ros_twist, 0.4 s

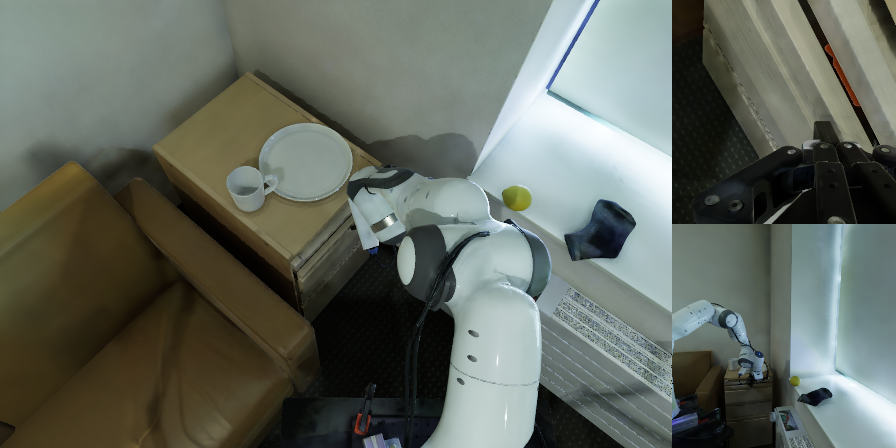R 644 147 133, 16 49 -86, 89 30 34, 0. Camera 52 188 1330, 45 1 -89, 2 -100 0

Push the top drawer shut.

twist: {linear: {x: 0.014, y: 0.017, z: 0.001}, angular: {x: 0.00, y: 0.00, z: 0.00}}
gripper: {position: 0.000}
